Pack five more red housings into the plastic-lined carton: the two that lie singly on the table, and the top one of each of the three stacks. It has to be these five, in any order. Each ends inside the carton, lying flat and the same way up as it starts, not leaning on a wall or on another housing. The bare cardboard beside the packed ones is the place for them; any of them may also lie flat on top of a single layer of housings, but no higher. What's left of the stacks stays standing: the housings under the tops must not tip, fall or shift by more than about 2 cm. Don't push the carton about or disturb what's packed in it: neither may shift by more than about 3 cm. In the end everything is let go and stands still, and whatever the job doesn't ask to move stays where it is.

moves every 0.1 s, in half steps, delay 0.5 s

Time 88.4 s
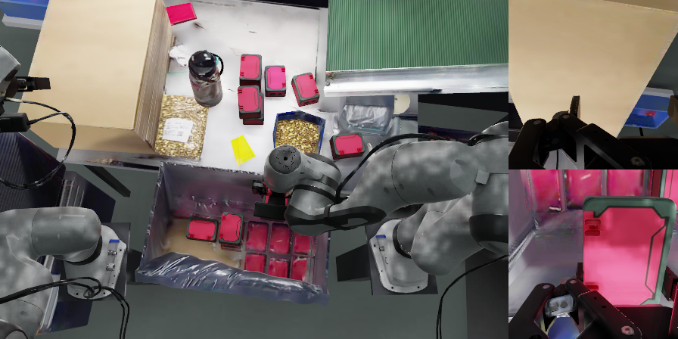C573 R517798316500600500401500515072e602657289 L363727372499588548400501497088e379683222

R482560474
R484562479502498500490
R487562481
R492558488
R495550495
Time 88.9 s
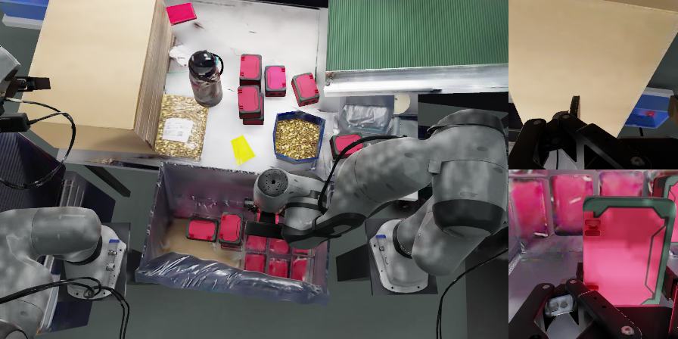C573 R512812307500600499401500514072e588662295 L363727372499588548400501497088e379683222

R496540499500498500490
R496520499
R498516500
R500516502
R500524498
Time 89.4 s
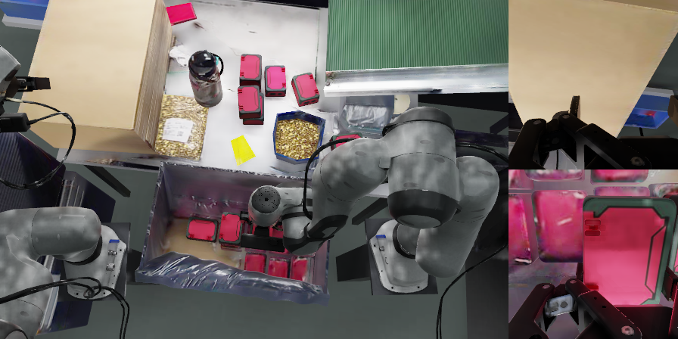C573 R509828302500600500401500513072e573670301 L363727372499588548400501497088e379683222

R498520500
R500514500
R500512500
R500514500
R498514500
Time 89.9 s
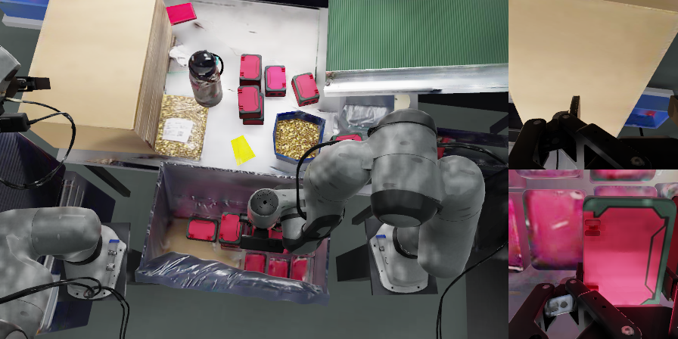C573 R509835302500600500401500512072e568674302 L363727372499588548400501497088e379683222

R500508500
hold
hold
hold
R500498500500500500517
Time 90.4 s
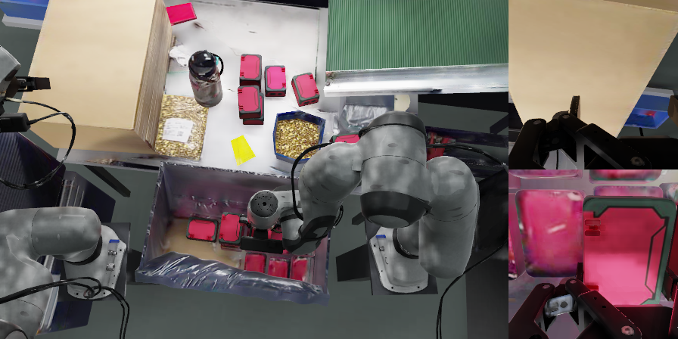C573 R508839302500600500401500512072e564677302 L363727372499588548400501497088e379683222

R500498500500500500517
R500450502498498500517
R502404502496496499510
R509374516494492497500
R513386519491490496500
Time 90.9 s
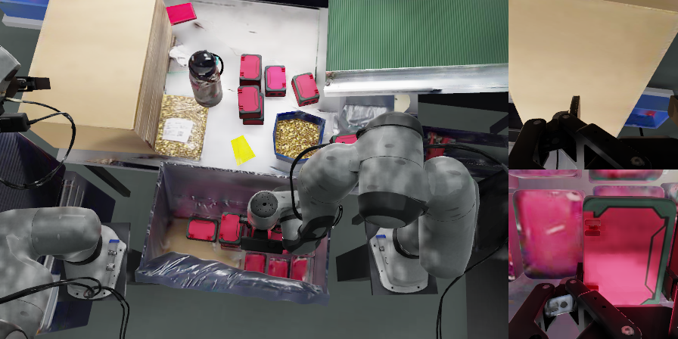C573 R508840302500600500401500512072e565676302 L363727372499588548400501497088e379683222

R512406535489488496500
R515410553489488496500
R516424566491490496500
R516438568490490498500
R515462564491490496500
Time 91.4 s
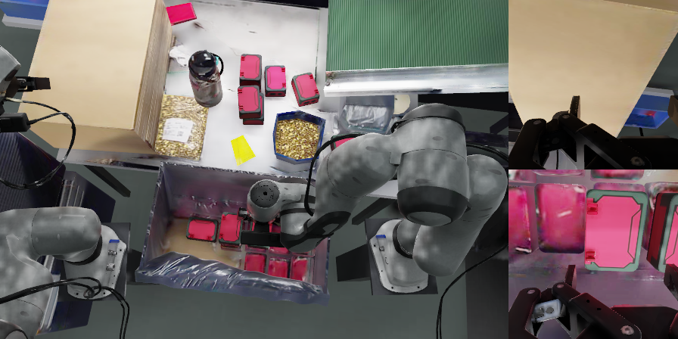C573 R508820304500600498400501508088e579666301 L363727372499588548400501497088e379683222

R513472561492492497500
R510478557492492497500
R512482559492492499500
R513484561492494499500
R511488561492494499500
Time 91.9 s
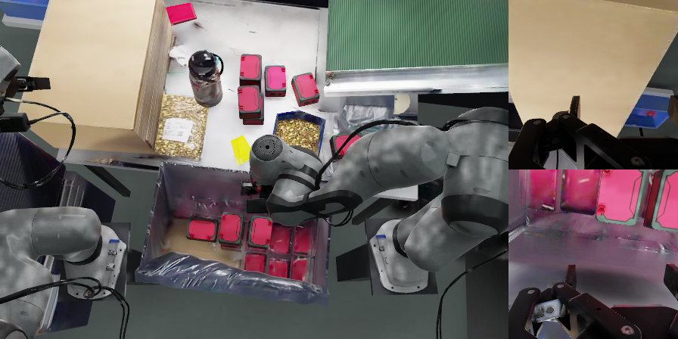C573 R512800320504599490400503498088e595659296 L363727372499588548400501497088e379683222

R512490559494492497500
R513490563494492497500
R513492563492492497500
R513492563492492497500
R514496566494492497500
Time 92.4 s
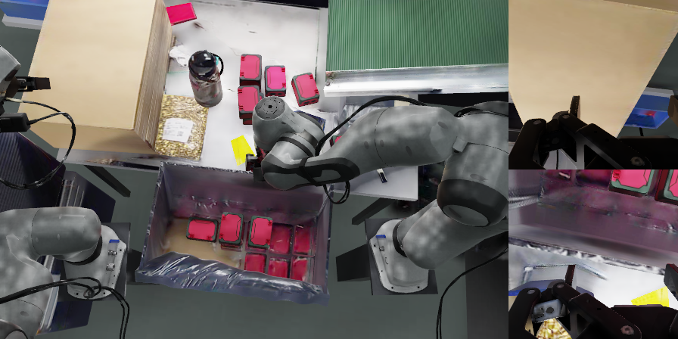C573 R516795337506599485400505492088e596660300 L363727372499588548400501497088e379683222

R515496564494492497500
R517498562492492497500
R515498564492494497500
R517502564494494497500
R517504562494492497500
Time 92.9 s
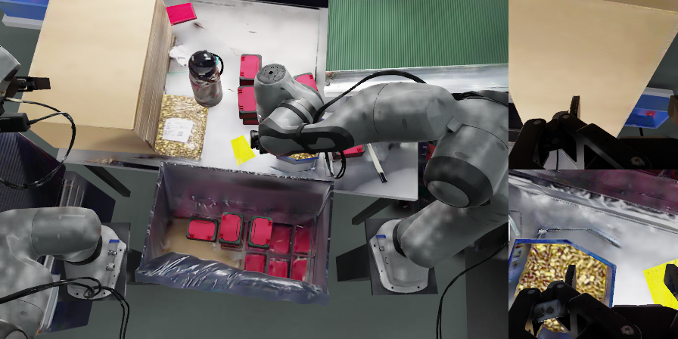C573 R520792354510598481401507485088e594662307 L363727372499588548400501497088e379683222

R517504562494492497500
R517504564492492497500
R519508562492492497500
R519510562494492497500
R519512562494494497500
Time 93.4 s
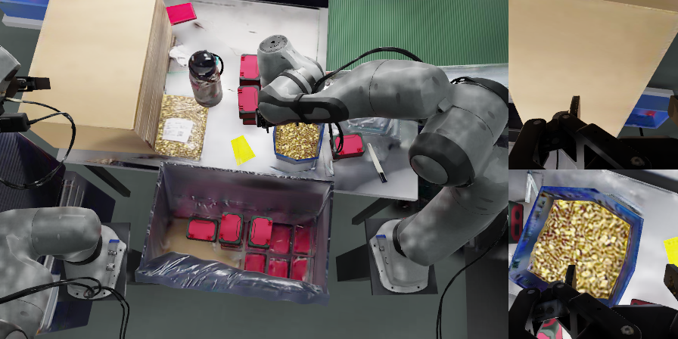C573 R525792371514596477403509478088e592666317 L363727372499588548400501497088e379683222

R519510560494494497500
R519512560492492497500
R519514560494492497500
R519514560494494497500
R521514563494494497500
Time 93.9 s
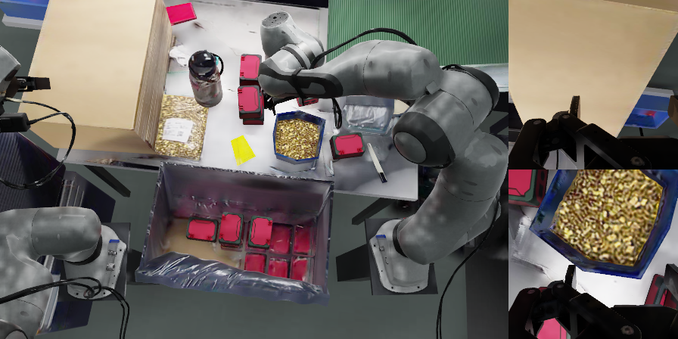C573 R531794388518595474405511472088e589672327 L363727372499588548400501497088e379683222

R521514561492492497500
R518514558494492497500
R510508534496496497500
R508506526496496497500
R509506526496496499500
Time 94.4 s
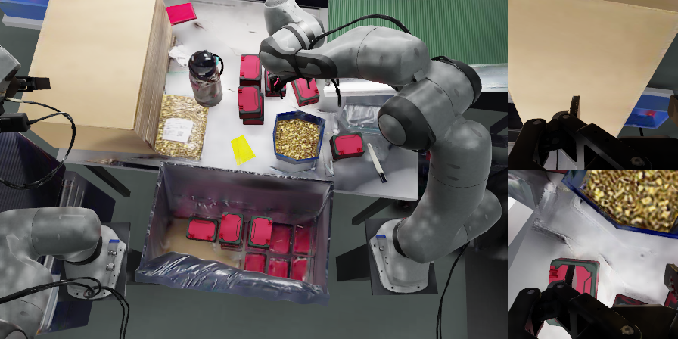C573 R537797404523593472407512466088e586681337 L363727372499588548400501497088e379683222

R511510530496496499500
R510510522
R505504515
R504504513
R506508511
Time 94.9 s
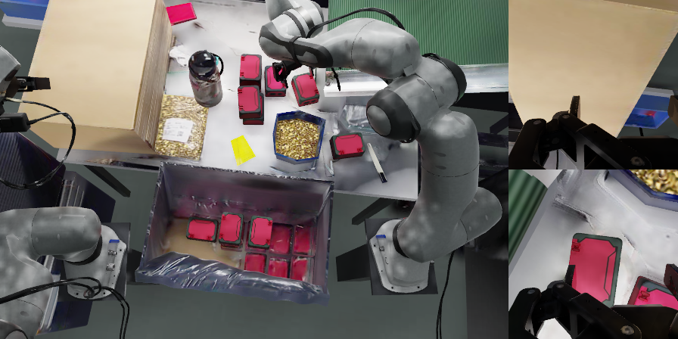C573 R541800416527592470409514461088e585689344 L363727372499588548400501497088e379683222

R504508511498498500500
R504506511
R504504511
R503504505
hold
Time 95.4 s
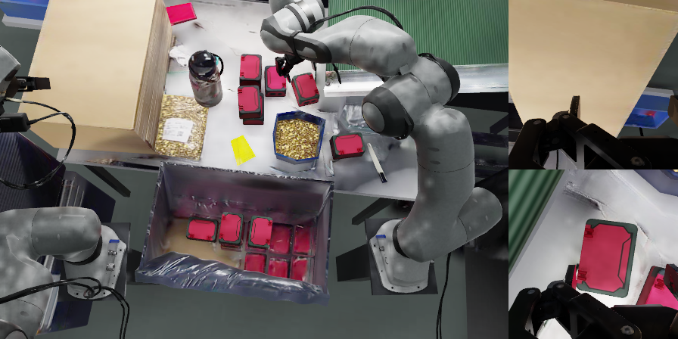C573 R544802421527591469409514460088e584694348 L363727372499588548400501497088e379683222

hold
hold
hold
hold
hold
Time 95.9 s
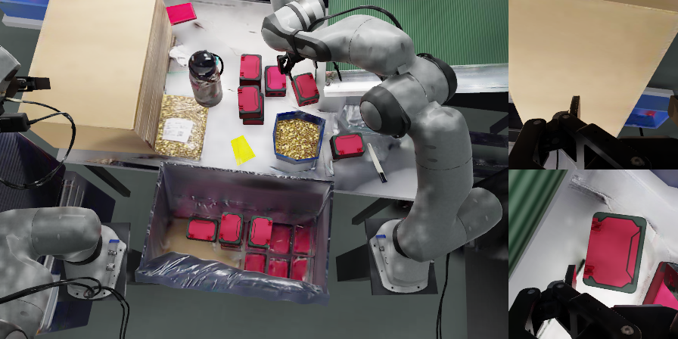C573 R545803424528591469410514459088e584697349 L363727372499588548400501497088e379683222

R504518491496504501500
R509534483493508503500
R514546480495508505500
R511540482497508506500
R507520485
R504516491502506502500
R503520492503508505500
R506518491501506504500
R507516493502506502500
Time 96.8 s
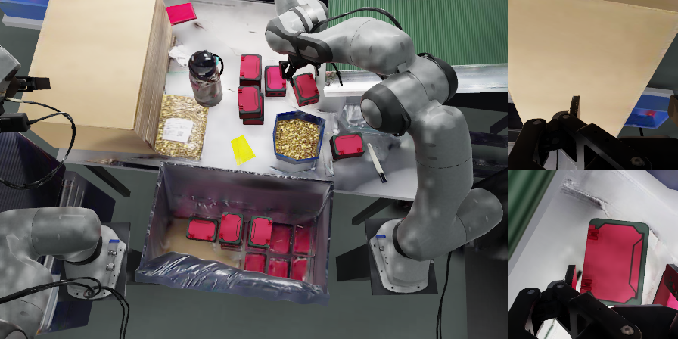C573 R547810420524590464408510463088e585698350 L363727372499588548400501497088e379683222

R501510494502506502500
R501514492502506502500
R505510495
R503508496502504502500
R501510494
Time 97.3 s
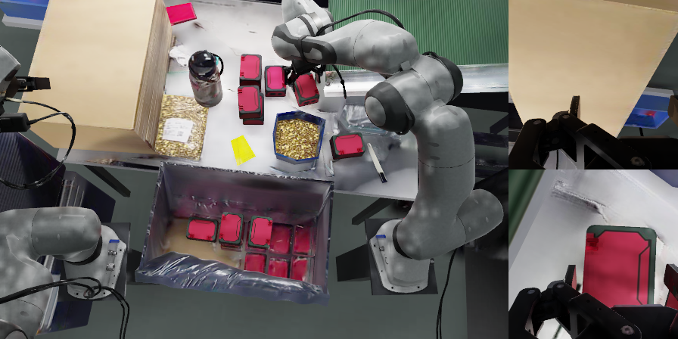C573 R548815418520591463405508468088e587696351 L363727372499588548400501497088e379683222

R505514493502506502500
R505510495
hold
hold
hold
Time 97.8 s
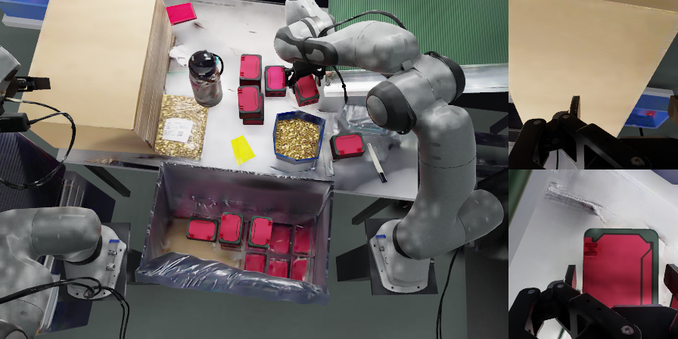C573 R549818417517591463404506472088e588696351 L363727372499588548400501497088e379683222

hold
hold
hold
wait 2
R498500500500500502460
R498500500500500502460
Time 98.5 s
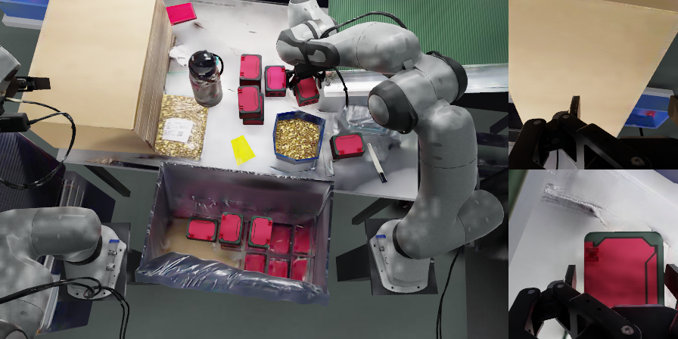C573 R549820416515592463403506475088e589695351 L363727372499588548400501497088e379683222

R500500500500500500460
R502500500500500500460
R497488506498494498460
R494474511499490496460
R489462514497488493460
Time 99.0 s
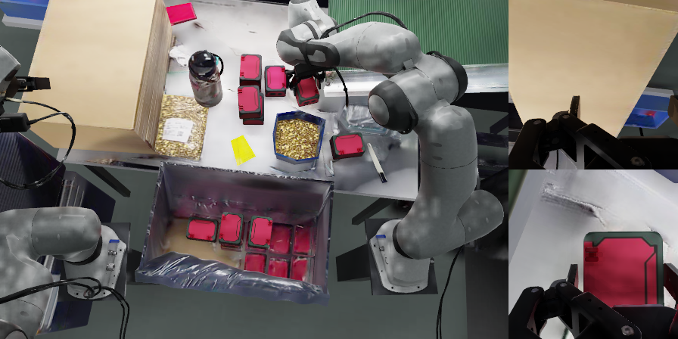C573 R549820416515592463403505475079e589695350 L363727372499588548400501497088e379683222

R489462514497486493490
R489462516497486493490
R488460520497486493490
R481442507497484493490
R474430495499482496490
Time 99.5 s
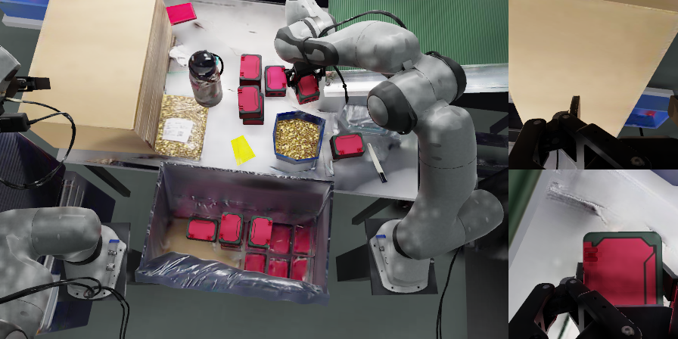C573 R549816417518591463405507470072e588695350 L363727372499588548400501497088e379683222

R481452492498488498490
R496484497
R508512503
R503506505
R496494501
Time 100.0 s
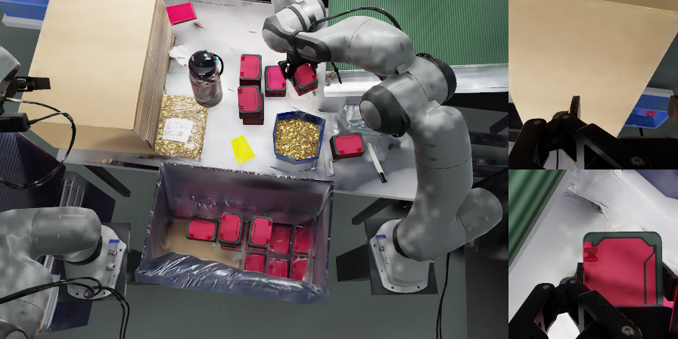C573 R545804420528589465411511457072e584697350 L363727372499588548400501497088e379683222

hold
R502504498
R502504500
hold
hold
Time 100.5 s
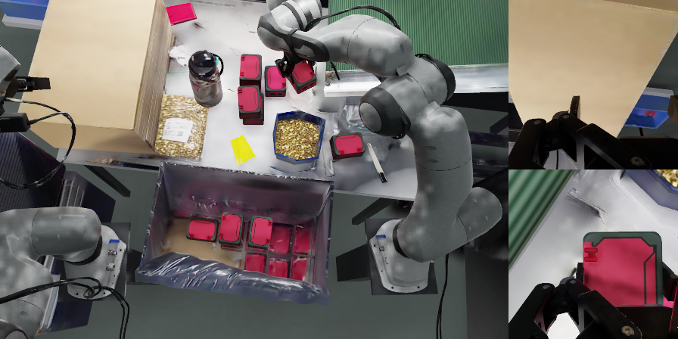C573 R543800419530589466412511453072e583696348 L363727372499588548400501497088e379683222

hold
R490486476502496500490
R480472452502490500490
R484474456502492500490
R487482457500492500490
R491494452498490502490
R484488434500488502490
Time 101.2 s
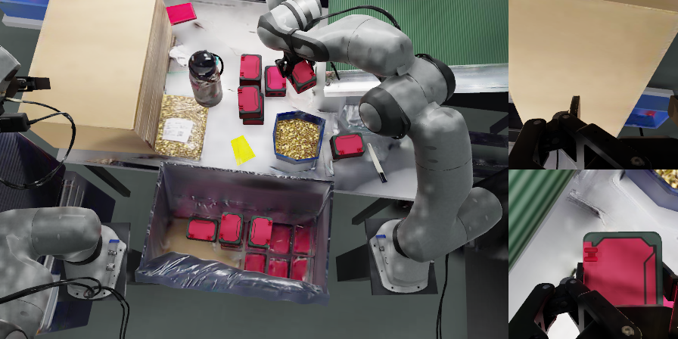C573 R543800419530589465412511453072e583695348 L363727372499588548400501497088e379683222

R480480431502488500490
R486488434502488500490
R487496435502488502490
R488496433502488502490
R488492433500490500490
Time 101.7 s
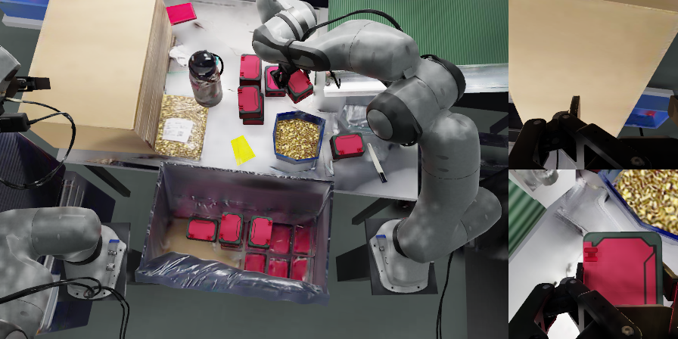C573 R538794406532589468417510445072e584686341 L363727372499588548400501497088e379683222

R486494432500490500490
R488496433500488502490
R492496431500488502490
R492494431500490502490
R492496433500490502490
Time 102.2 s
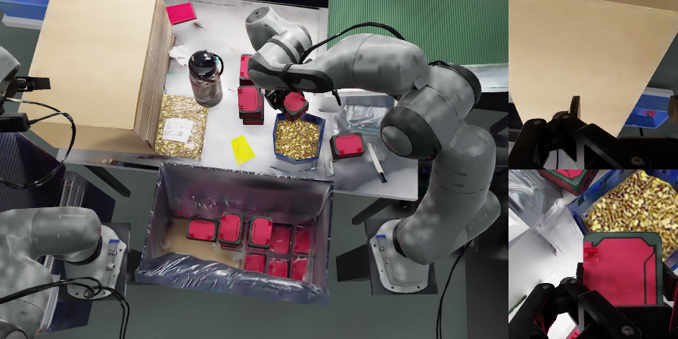C573 R534791388535590473424510436072e585676330 L363727372499588548400501497088e379683222

R494498432500488502490
R498498431500488502490
R498498431500488502490
R502498431500490502490
R502498431500490502490
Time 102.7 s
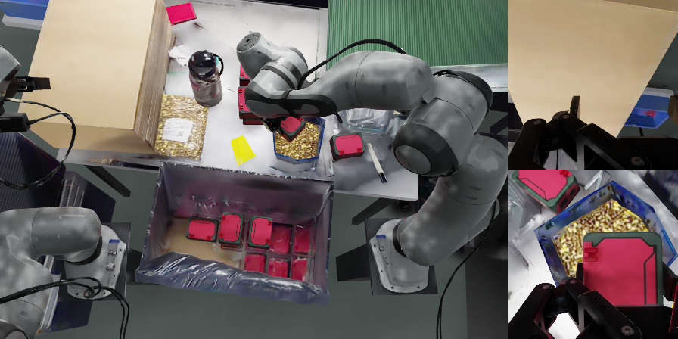C573 R530790371537590477431509428072e587670321 L363727372499588548400501497088e379683222

R507500430500490502490
R507500430500488502490
R509500430500488502490
R508500432500488502490
R513502431500488502490
